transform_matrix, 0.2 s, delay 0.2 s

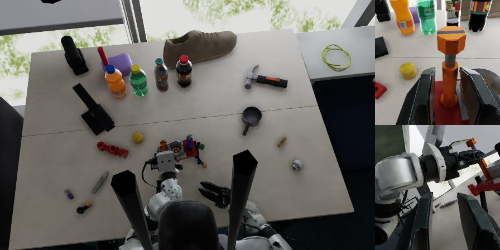R 213 -47 110, 41 83 37, 85 -20 -50, 24. L 344 69 127, 96 11 -25, 11 -99 -4, 24. Camera -27 12 1047, 44 -3 -90, -8 -100 -1
right matrix: 0.340 0.845 0.412 0.213 -0.515 -0.198 0.834 -0.047 0.786 -0.496 0.368 0.110; gripper: 0.024
left matrix: 0.251 0.109 0.962 0.344 -0.008 -0.993 0.114 0.069 0.968 -0.036 -0.248 0.127; gripper: 0.024

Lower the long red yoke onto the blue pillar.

right matrix: 0.341 0.845 0.411 0.213 -0.515 -0.197 0.834 -0.047 0.786 -0.496 0.368 0.109
left matrix: 0.248 0.100 0.964 0.338 0.003 -0.995 0.103 0.065 0.969 -0.023 -0.247 0.129; gripper: 0.025
